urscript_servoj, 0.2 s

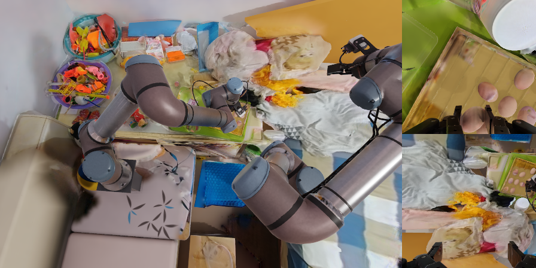R joints 46 -126 111 -94 -70 -42, 376 -474 598, 46 4 -89, -3 100 3, 88. L joints 27 -44 92 -139 -89 101, 421 -115 99, 1 0 -100, 28 -96 0, 34. Camera -154 8 1295, 34 2 -94, 7 -100 1
servoj([0.7958, -2.1907, 1.9399, -1.6340, -1.2226, -0.7345]) # right
rq_move(0) # right
servoj([0.4654, -0.7708, 1.6120, -2.4190, -1.5568, 1.7622]) # left
rq_move(156) # left

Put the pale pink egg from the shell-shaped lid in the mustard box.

servoj([0.4624, -0.7669, 1.6044, -2.4159, -1.5623, 1.7638]) # left
rq_move(254) # left
